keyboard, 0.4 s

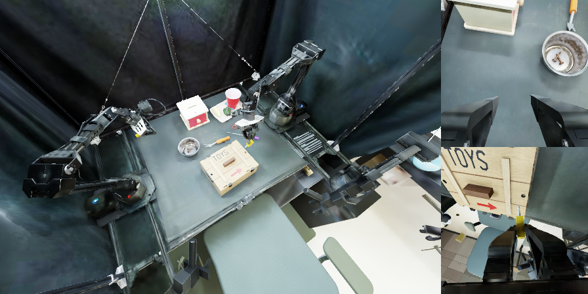R 136 658 435, 1 89 -46, 77 29 57, 11. L -351 679 522, 42 86 29, 62 -4 -79, 40. Camera 837, 0 85 52, 100 0 0

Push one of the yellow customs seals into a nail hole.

R> a2 r1 s2 k1 e6 l6 x11 L> a41 f12 w16 i2 q1 l2
